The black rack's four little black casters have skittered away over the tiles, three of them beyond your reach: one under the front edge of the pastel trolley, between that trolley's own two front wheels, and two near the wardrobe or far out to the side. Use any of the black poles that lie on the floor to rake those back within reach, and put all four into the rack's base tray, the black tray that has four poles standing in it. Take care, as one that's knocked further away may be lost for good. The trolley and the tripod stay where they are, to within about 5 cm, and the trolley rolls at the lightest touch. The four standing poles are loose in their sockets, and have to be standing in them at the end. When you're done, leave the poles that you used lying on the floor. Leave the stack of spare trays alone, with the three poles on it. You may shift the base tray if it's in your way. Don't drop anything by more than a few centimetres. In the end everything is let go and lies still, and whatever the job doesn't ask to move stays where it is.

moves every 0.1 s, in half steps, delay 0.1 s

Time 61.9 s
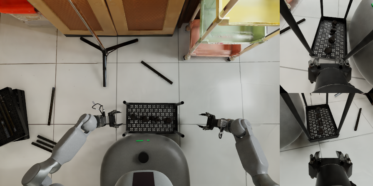C584 R584843240448585511521500598065e629729155 L458848243554584507514499401070e374743171

L417464501500506500500
L437472503500504500500
L473482505e492488491
L493492504e500502493
L510496501
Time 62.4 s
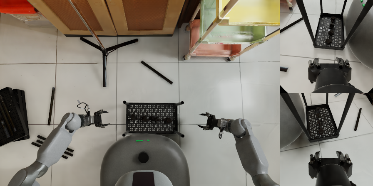C584 R584843240448585511521500598065e629729155 L440842243553585505510500401070e367732169

L508494502
L507494503
L507496503
L504496502
hold
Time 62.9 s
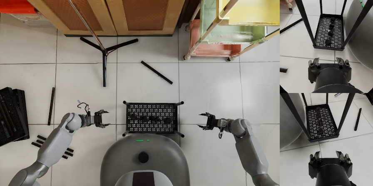C584 R584843240448585511521500598065e629729155 L441842243553584505510500400070e367733168

hold
hold
hold
hold
hold
